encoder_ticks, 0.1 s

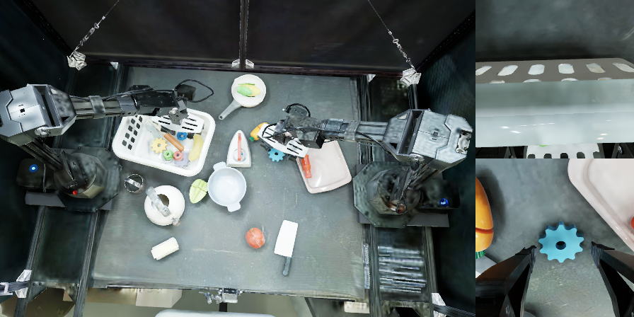R joints -21 13 26 1 50 94, 117 -130 23, -1 0 -100, -42 -91 0, 59. L joints 30 9 30 1 52 -50, 159 185 31, 0 2 -100, -19 -98 -2, 44. Camera -164 -11 962, 26 1 -97, 5 -100 0
1806,2195,2346,2055,2620,3122,59,2388,2151,2392,2058,2636,1474,44

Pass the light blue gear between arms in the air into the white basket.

1806,2203,2347,2055,2608,3122,60,2389,2148,2391,2057,2640,1474,45
